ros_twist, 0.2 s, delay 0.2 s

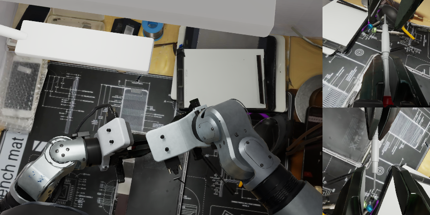R 277 -76 114, 4 36 -93, 84 49 23, 29. L 254 -34 86, 36 -87 -34, -90 -42 11, 6. Camera 121 -73 819, 27 5 -96, 19 -98 0

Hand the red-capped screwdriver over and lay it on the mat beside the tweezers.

right_twist: {linear: {x: -0.001, y: -0.001, z: 0.006}, angular: {x: 0.01, y: 0.02, z: 0.01}}
right_gripper: {position: 0.030}
left_twist: {linear: {x: 0.054, y: 0.112, z: -0.052}, angular: {x: 0.07, y: 0.20, z: 0.33}}
left_gripper: {position: 0.000}
